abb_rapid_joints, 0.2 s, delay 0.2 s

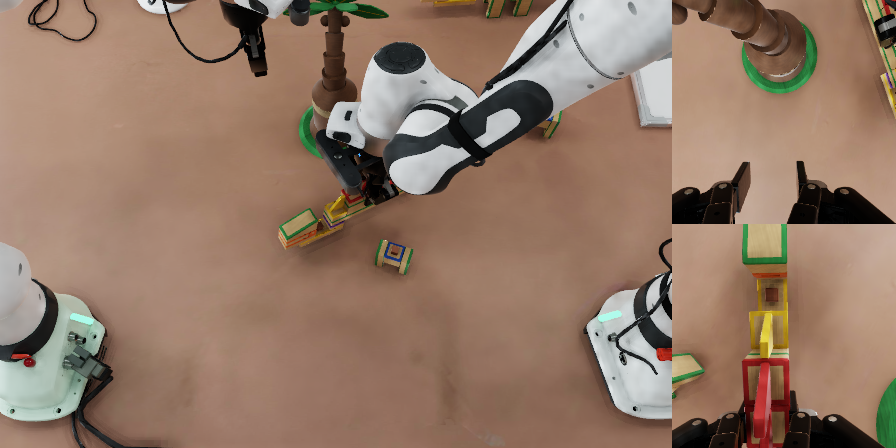R joints 31 22 28 -130 -4 151 -59, 248 -42 75, -11 12 -99, 86 51 -3, 32. L joints -11 5 -34 -118 6 122 31, 410 144 263, 0 0 -100, -98 -20 0, 42. Camera -236 -6 1048, 40 2 -92, 0 -100 -2
T_ROB_R: MoveAbsJ [31.2,21.7,28.4,-130.4,-3.5,151.3,-59.3], vmax, fine, tool0;
T_ROB_R: g_MoveTo 32.3;
T_ROB_L: MoveAbsJ [-11.4,4.9,-33.6,-117.7,5.5,121.6,30.8], vmax, fine, tool0;
T_ROB_L: g_MoveTo 42.4;

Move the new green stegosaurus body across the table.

T_ROB_R: MoveAbsJ [32.5,22.7,26.5,-131.6,-6.5,154.8,-57.9], vmax, fine, tool0;
T_ROB_R: g_MoveTo 0.1;
T_ROB_L: g_MoveTo 42.1;
